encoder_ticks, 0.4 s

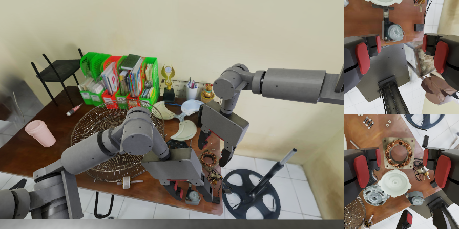R joints 7 101 -30 -46 -63 -73 -81, 581 -198 95, 2 0 -100, -75 -66 -1, 106. L joints -125 -111 155 -85 -37 94 -68, 386 -87 89, -9 -39 -92, -23 -89 40, 106. Torso joints 592. Base. Camera 133 -3 799, 72 1 -70, 0 -100 0
2133,3192,1707,1521,1331,1221,1127,106,626,791,3817,1084,1630,3118,1274,106,592,0,0,2048

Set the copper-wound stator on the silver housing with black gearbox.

2059,3167,1864,1556,1166,1153,1107,106,626,790,3817,1084,1630,3118,1274,106,592,0,0,2048
